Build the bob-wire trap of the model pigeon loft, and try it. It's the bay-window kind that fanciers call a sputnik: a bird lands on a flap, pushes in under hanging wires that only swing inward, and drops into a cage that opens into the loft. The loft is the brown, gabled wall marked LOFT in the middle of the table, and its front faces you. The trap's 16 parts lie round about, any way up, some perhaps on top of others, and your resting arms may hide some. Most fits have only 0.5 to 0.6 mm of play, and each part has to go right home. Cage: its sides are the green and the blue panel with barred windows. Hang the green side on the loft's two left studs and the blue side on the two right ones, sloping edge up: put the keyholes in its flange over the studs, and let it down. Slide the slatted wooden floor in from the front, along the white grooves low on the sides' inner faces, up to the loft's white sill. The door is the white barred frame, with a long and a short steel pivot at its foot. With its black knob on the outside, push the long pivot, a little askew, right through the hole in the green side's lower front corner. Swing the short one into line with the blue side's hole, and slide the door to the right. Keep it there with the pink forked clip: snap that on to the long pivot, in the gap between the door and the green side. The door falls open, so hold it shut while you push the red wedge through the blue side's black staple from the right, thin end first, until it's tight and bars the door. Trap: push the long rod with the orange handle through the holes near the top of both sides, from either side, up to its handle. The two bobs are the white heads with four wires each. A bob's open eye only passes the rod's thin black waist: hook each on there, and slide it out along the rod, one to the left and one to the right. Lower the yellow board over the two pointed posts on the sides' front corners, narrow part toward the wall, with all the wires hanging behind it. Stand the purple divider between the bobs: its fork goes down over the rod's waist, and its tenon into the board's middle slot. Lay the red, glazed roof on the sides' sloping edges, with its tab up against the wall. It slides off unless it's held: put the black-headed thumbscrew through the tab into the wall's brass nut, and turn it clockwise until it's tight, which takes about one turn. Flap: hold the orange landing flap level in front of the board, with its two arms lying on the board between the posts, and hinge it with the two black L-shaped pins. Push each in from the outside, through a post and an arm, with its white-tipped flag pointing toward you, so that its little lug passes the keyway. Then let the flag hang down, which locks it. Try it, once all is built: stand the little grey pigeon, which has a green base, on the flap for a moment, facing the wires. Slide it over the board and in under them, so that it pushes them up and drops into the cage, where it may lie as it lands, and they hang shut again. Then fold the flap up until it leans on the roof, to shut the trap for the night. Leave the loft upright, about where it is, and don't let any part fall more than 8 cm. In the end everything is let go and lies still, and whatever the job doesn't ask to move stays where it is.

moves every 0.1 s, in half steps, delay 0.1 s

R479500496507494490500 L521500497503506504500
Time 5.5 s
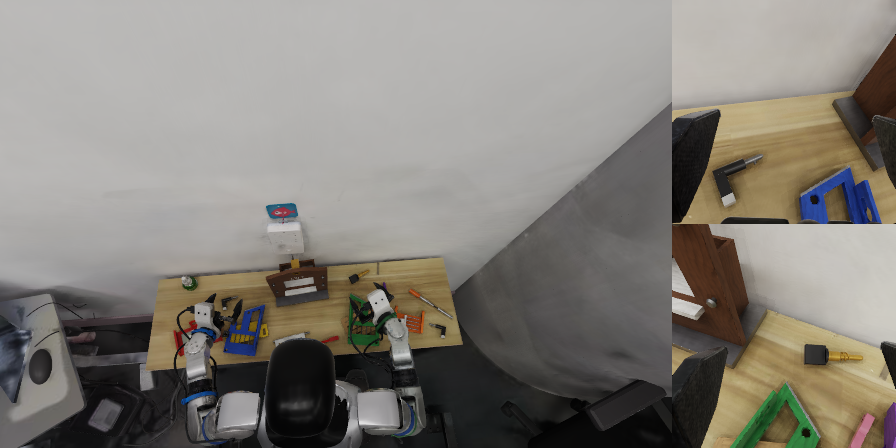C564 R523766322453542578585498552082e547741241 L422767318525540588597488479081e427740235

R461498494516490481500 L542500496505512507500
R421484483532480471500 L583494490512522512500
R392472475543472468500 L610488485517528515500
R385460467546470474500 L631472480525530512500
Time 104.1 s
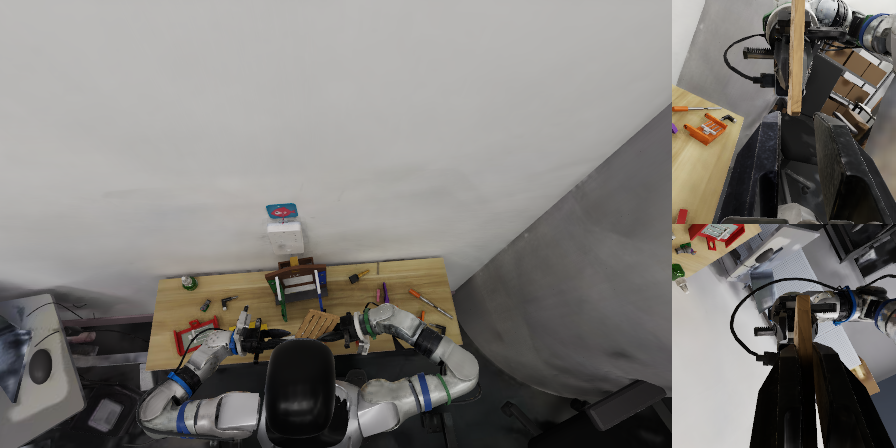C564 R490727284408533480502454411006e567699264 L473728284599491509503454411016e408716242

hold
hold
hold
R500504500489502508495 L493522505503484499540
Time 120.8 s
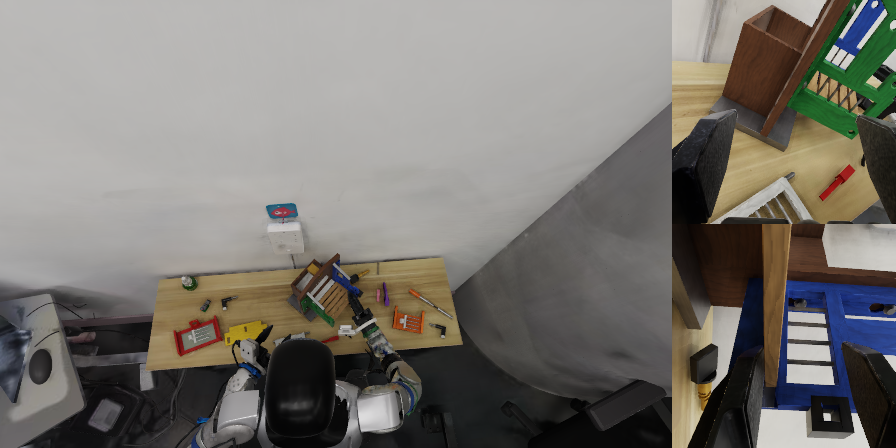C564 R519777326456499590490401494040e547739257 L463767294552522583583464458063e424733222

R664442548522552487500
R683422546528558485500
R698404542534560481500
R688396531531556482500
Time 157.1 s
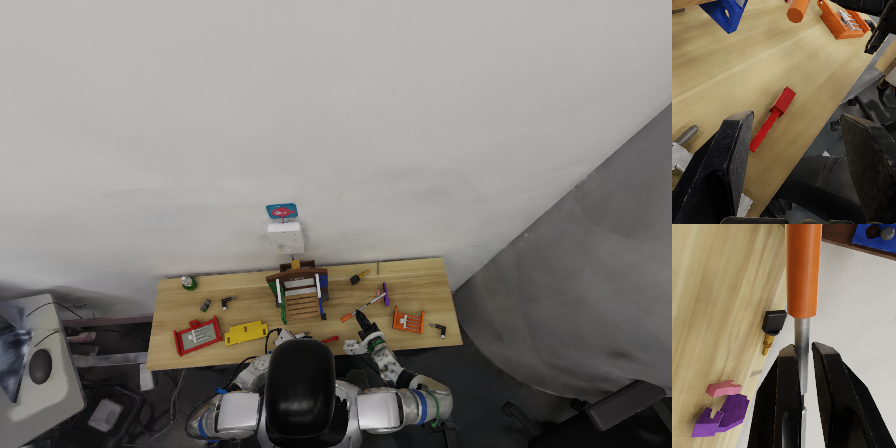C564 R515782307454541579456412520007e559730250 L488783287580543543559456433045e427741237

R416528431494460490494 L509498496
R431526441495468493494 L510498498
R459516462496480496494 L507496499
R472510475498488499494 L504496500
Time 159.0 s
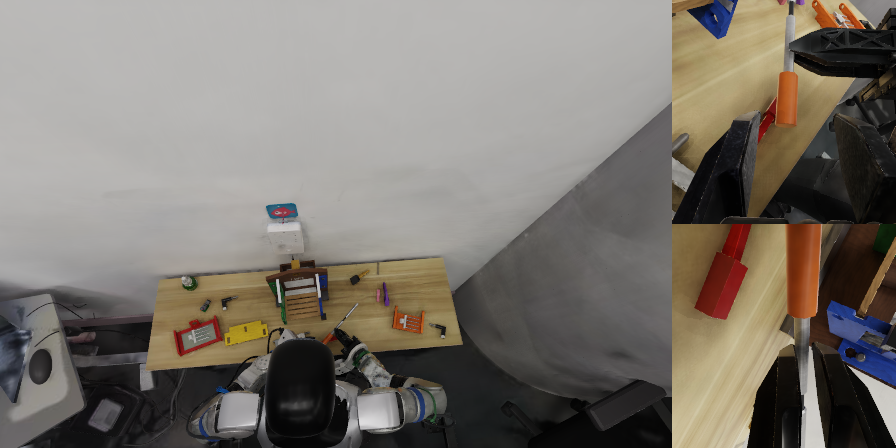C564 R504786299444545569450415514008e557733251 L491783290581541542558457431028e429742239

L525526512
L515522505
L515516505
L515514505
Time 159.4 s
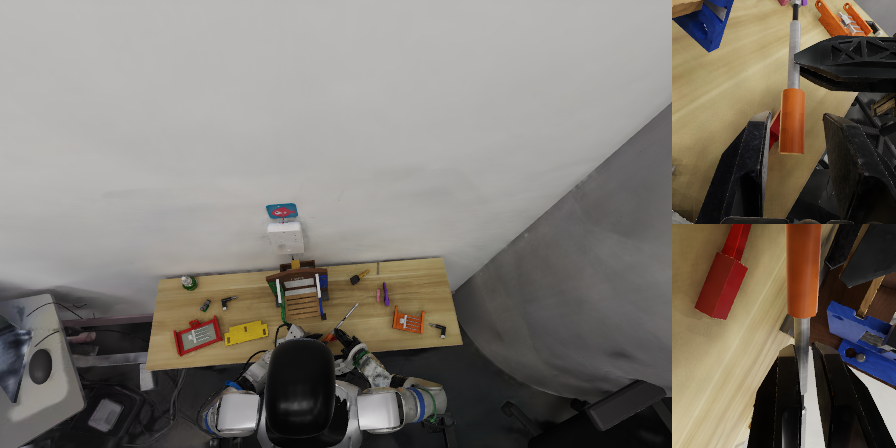C564 R504786299444545569450415514008e557733251 L494786291581543541558457431026e432744241

L515514505
L511510501
L510510503
L513508504
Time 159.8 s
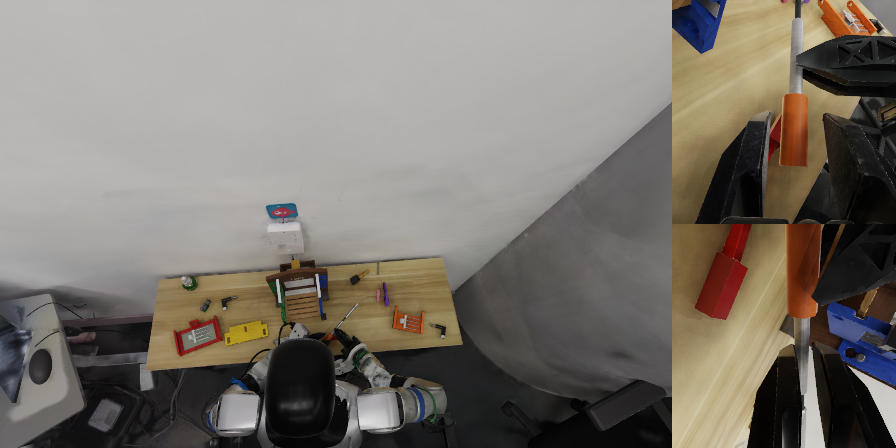C564 R504786299444545569450415514008e557733251 L496787292580543541558457431026e435746243

L515510505
L514508503
L508506502
L504504500
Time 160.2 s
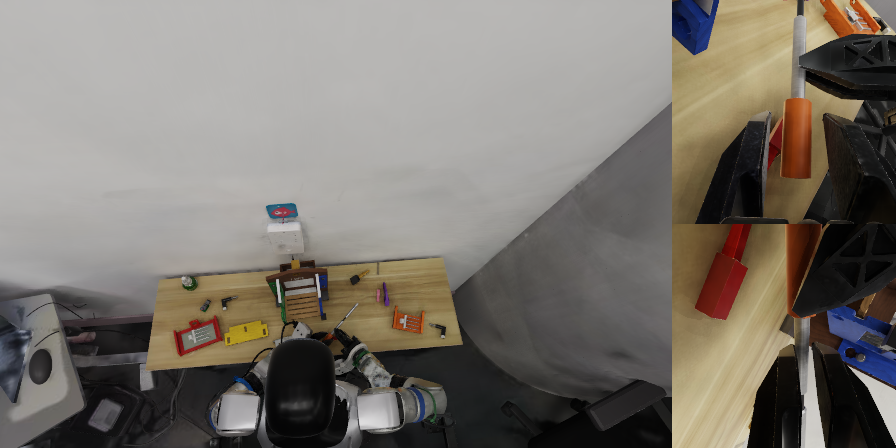C564 R504786299444545569450415514008e557733251 L498789293580544541559457431026e436746244

L503502499499500497474
L504500500499500497474
L505498498499500497486
L504498500499500497486
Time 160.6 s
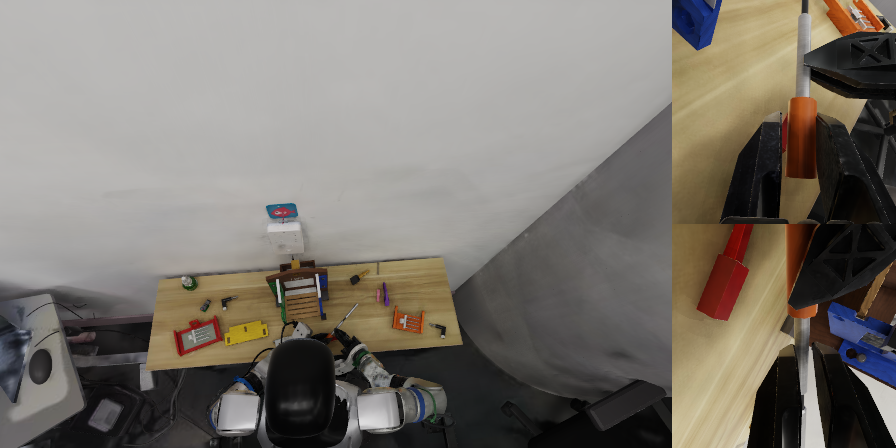C564 R504786299444545569450415515008e557733251 L498789293580544541559457432015e436746244

L504498500499500497486
L504498500
L503496499
L503498499
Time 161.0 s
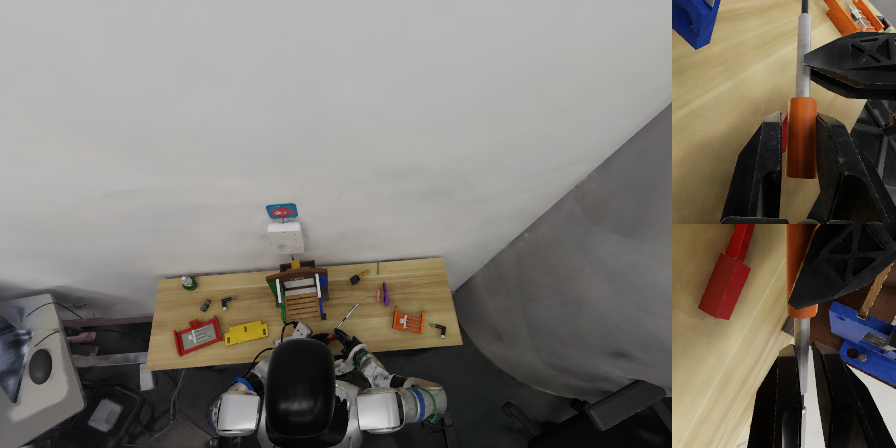C564 R504786299444545569450415515008e557733251 L498789293580544541559457432015e437746244

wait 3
R499498502502498501514
R499498502502498501514
R500498500500500500510
R504502502 L495504502
R504502502 L495504502
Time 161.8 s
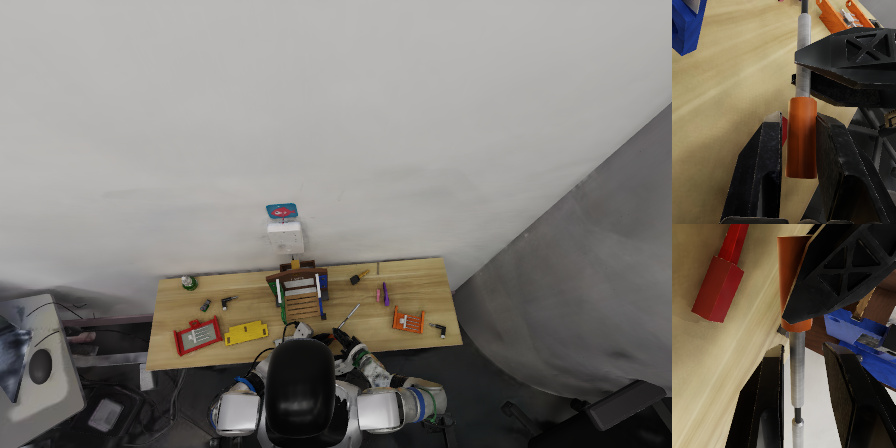C564 R504785299443545569450414514019e557733251 L499788293581542541558456432015e437746244

L495502502
hold
R509496491
R514490485
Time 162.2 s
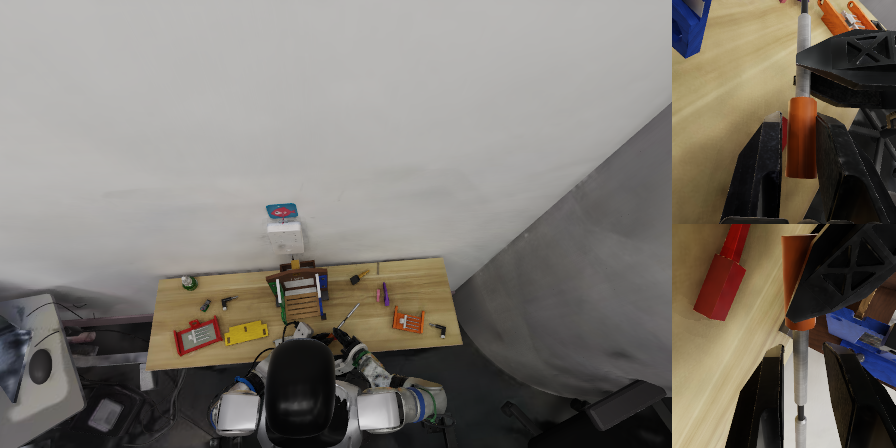C564 R505785298444545569450415515019e558732250 L499788293581542541558456432015e437746244

R514488480
R507488486
R506490487
R507492486
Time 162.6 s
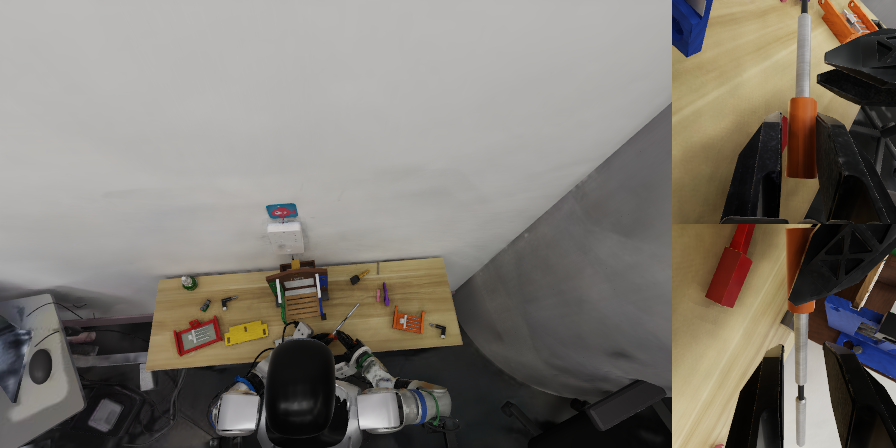C564 R507783296444545570450415515019e560730249 L499788293581543541558456432015e437746244

R510492485
R508492484
R507494486
R501496489
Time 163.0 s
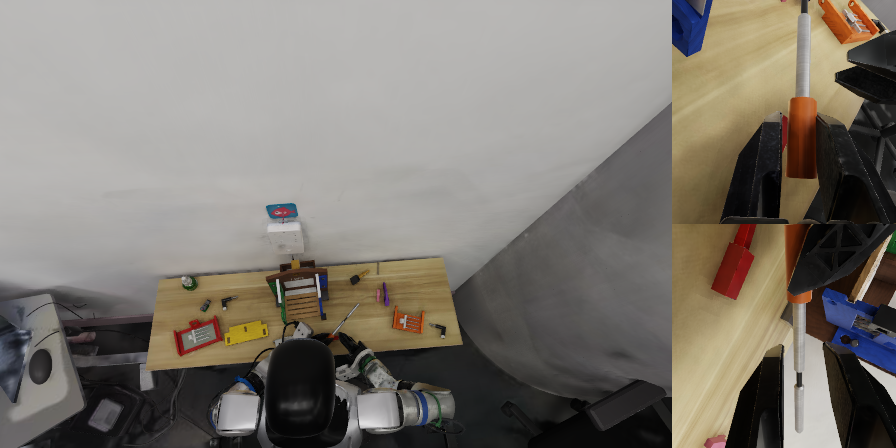C564 R508782295444545570450415514019e561729248 L499788293581543541558456432015e437746244

R501498494
R501500494
R501502494
R501502494
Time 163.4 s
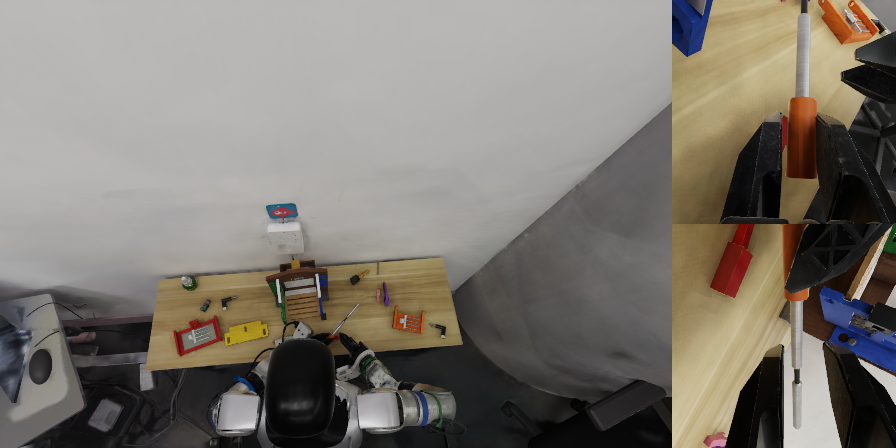C564 R508782294444544570450415514019e561728247 L499788293581543541558456432015e437746244

R501502494
R500502496
hold
hold
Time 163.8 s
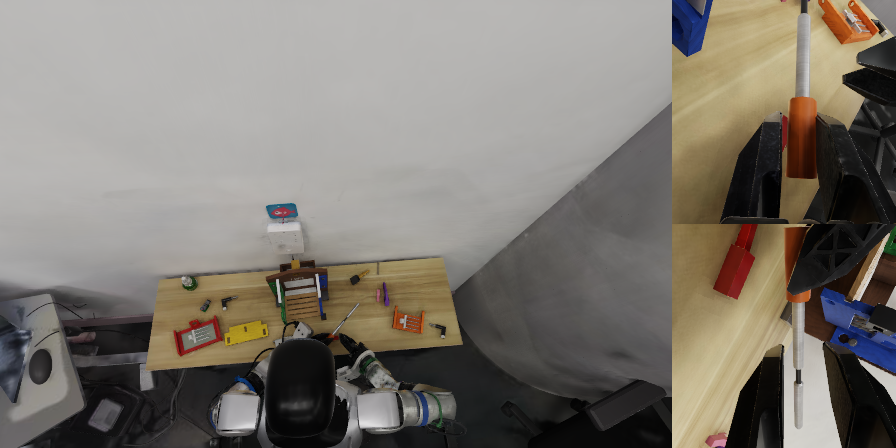C564 R509782294444545570450415514019e562727247 L499788293581543541558456432015e437746244

hold
R502474496500494500540
R504448496501492498540
R483408507503480499531 L479494488511506501490
R454380520504472500512 L460490478521510504490
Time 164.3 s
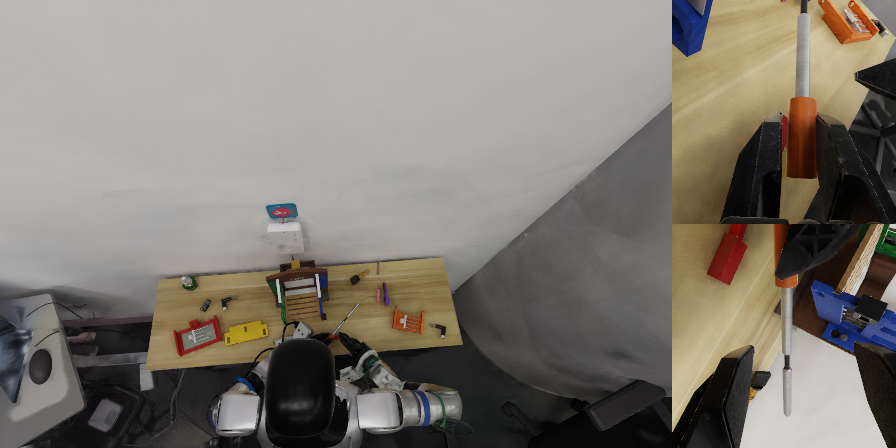C564 R510775293441546567447416512061e564722250 L498789292581543541558456431015e434745242

R424368536508460497500 L425478458539522511490
R402374540510454494500 L404470446553530515490
R395406540502454492500 L381470439556542526490
R396434533493458492500 L383464439559550529490
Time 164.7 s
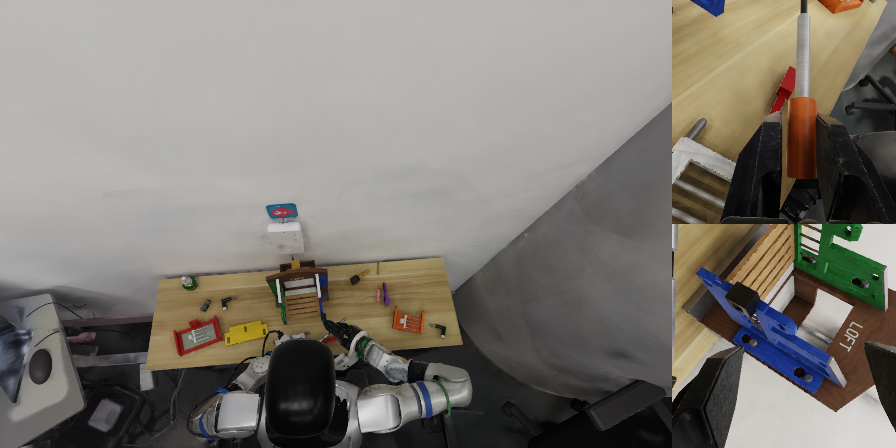C564 R495753301427544552443418490064e565714260 L481786283583541538549479415015e424738237

R415464523486470493500 L375472442554556540490
R434482512484478496500 L367476449553558546490
R469494509488490496500 L360478468548558551490
R487494509 L351478482547558554490
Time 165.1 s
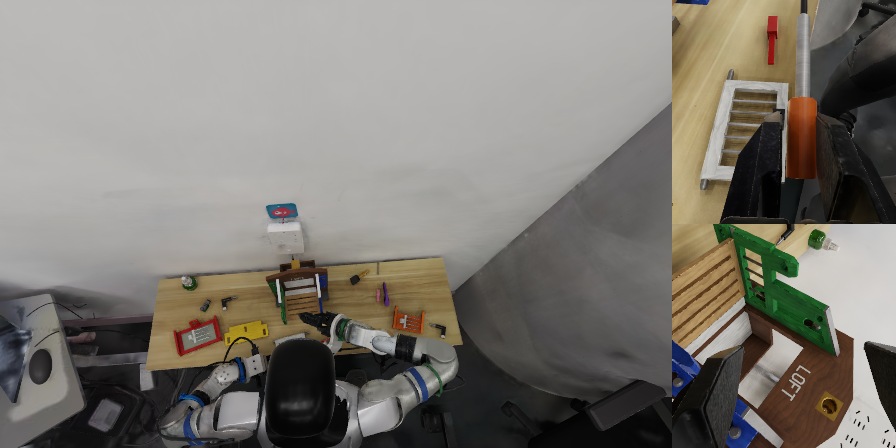C564 R482750303421551535442419487064e561715270 L455781273580556522512520403015e412724237

R499490511 L350470510546548556490
R496486512 L353464530545538554490
R496486512e498506499 L373450566552520544490
R496484513 L387438593557506533490
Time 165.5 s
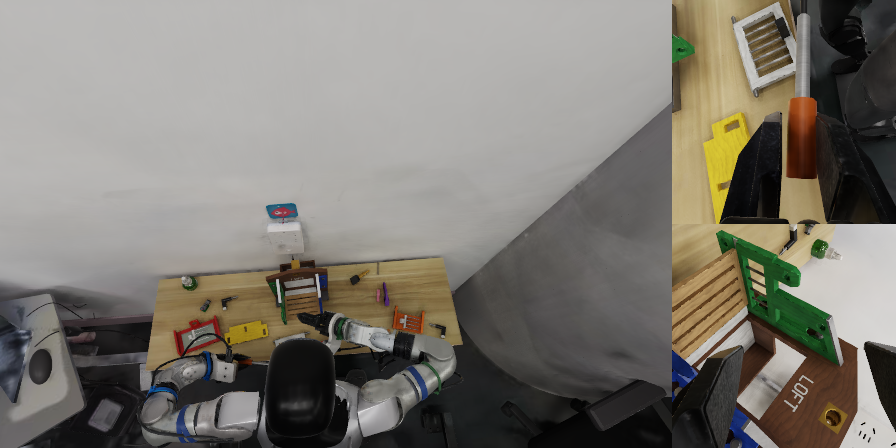C564 R482750303421551534442419488064e560715271 L435775277567571521484542411015e408717240

R497488510 L417426617564488514490
R499494506 L439418628569476501490
L464420623565470486490
L478424612560468478490
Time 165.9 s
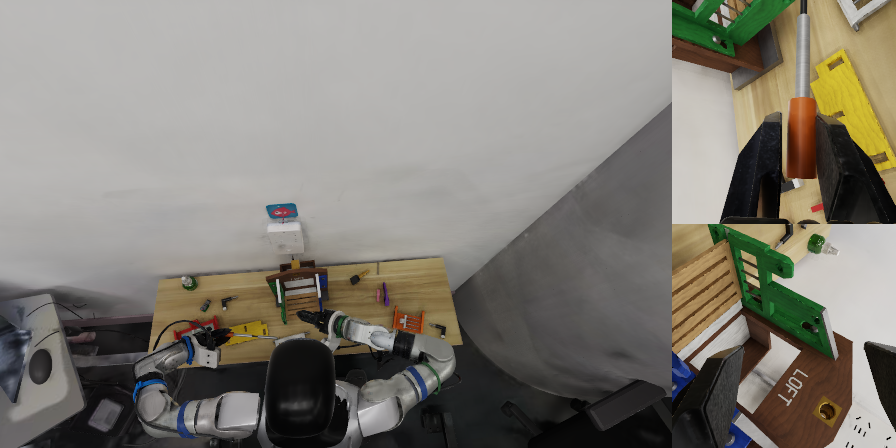C564 R482749304421551535443419487064e560715271 L427763297563557552491573432015e408717243

L484436586546474478490
L488452561533478483490
L484468537520486492490
L484482519510490498490
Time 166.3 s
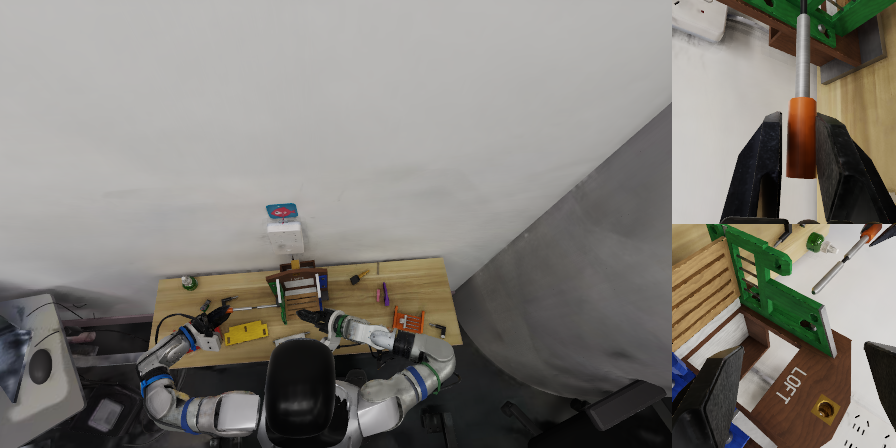C564 R482748304421550535443419487064e560715271 L427756307563536569507585449015e410722246

L483486512506494501490
L485490508504494502490
L485490508504494502490
L485490508504496502490
